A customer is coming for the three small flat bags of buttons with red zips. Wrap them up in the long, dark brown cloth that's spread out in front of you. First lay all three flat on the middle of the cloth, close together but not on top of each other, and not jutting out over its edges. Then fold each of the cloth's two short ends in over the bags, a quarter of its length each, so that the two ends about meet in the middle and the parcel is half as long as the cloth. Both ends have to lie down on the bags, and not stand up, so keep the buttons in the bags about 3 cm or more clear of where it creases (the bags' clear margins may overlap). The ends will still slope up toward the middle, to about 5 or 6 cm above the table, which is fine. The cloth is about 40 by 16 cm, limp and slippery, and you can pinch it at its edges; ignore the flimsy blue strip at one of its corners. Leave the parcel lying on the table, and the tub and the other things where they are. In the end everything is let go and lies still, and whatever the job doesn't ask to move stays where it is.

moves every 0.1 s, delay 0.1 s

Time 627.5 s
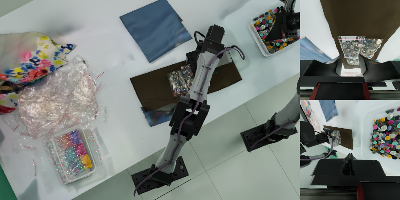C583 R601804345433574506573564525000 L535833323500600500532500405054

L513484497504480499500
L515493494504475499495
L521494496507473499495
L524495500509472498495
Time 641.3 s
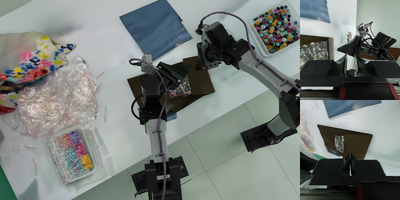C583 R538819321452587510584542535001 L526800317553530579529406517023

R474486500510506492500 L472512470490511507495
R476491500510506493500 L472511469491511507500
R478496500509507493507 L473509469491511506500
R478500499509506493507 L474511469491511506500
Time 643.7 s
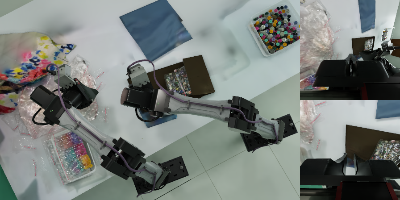C583 R487824295474587543589504546023 L446804297535570562577440523000

R489511508510504496500 L521504487492503489500
R494506509509504497500 L521504488493503489500
R494505509508504497500 L518503489494502490500
R495505509508504497500 L516501490495501491500
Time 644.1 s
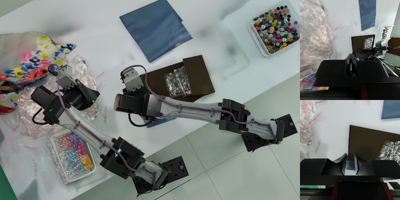C583 R483828294477586546589500546027 L448805295538571560576439523000

R493506508508504497500 L513499492496500493500
R495508507508503497500 L511499494497500494500
R495508507508503496500 L507500497498500496500
R495507507508503497500 L505500498499500497500
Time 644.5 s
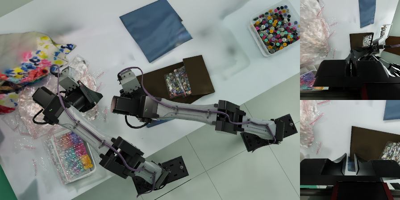C583 R481829294478585548589498546027 L451805293542571557573436525000

R496505508508503497500 L503500500
R500504509507503497500
R501502509506503498500
R501502510506503498500
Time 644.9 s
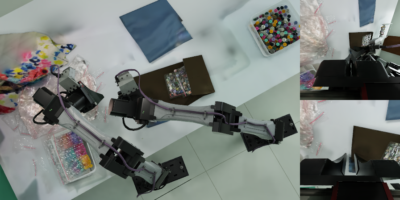C583 R479830293479585549589496546027 L451805293543571556572435526000

R501502510506503499500
R501502510506503499500
R501502509505503499500
R500502506504502499500
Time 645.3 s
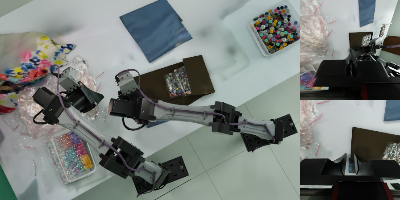C583 R480830294480583551589494545027 L451805293544570556572435526000

R500501504503502499500
R501499502
R501498500
hold
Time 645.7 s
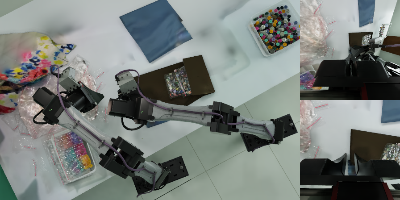C583 R480831296482582555590492543027 L452805293544570556572435525000

R500499498
R499499498
hold
hold
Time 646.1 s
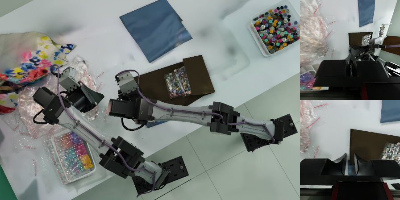C583 R480831296482582555590492542027 L452805293544570556572435525000

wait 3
R504501503
R509501506
R509502505
R505496505
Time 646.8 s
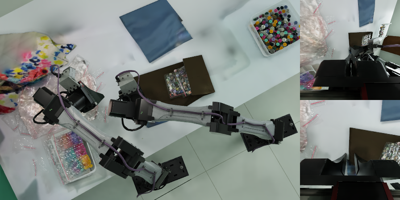C583 R481832295483582555590490543027 L452805293544570556571435525000

R495489504500499506500
R494494504500499507500
R494498504500499507500
R494501504500499506500
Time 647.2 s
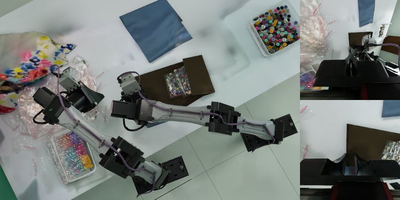C583 R484836295486583554590487543027 L452805293544570556571435525000

R494502504500500505500
R494503504500500505500
R494502504500499505500
R494502504499499504500
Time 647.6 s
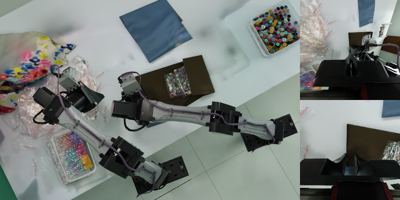C583 R484836295485582555590488542027 L452805293544570556571435525000

R494502504499499504473
R494501503499499504473
R494502502498499504485
R499504501497499502492
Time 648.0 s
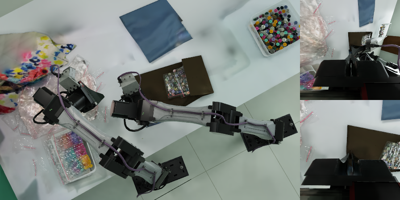C583 R482835296483581556590489542008 L452805293544570556571435525000

R500498501495499509492
R501492502492499517492
R502487502490498523492
R501482503490498526492
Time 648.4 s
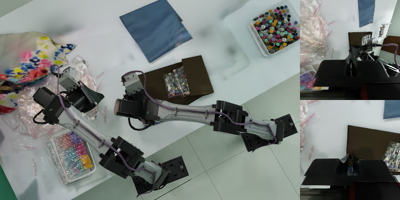C583 R483835296475581553590500543009 L452805293544570556572435525000

R498477503490497528492
R495473503491497530492
R494470503491497532492 L509506503
R493466503491497533492 L519512507
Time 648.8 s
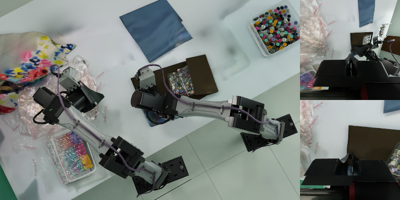C583 R488835296458579544588523542009 L452805293544570556572435525000

R493462504491498535492 L528515510
R491458505491498536492 L529508514502499503500
R491456505491498537492 L525501516505498507500
R490454505491498538492 L522499518506497508500
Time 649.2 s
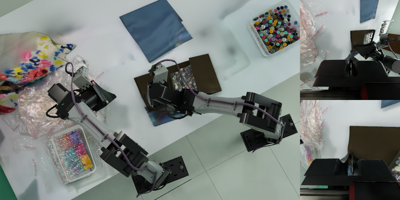C583 R492833297440571536579547539009 L463815294550570551568432527000

R492453505492498539492 L522501518506497507500
R493452505492498539492 L521504518505497506500
R494449505492498540492 L520505518505497506500
R493445506493497541492 L519505518505496506500
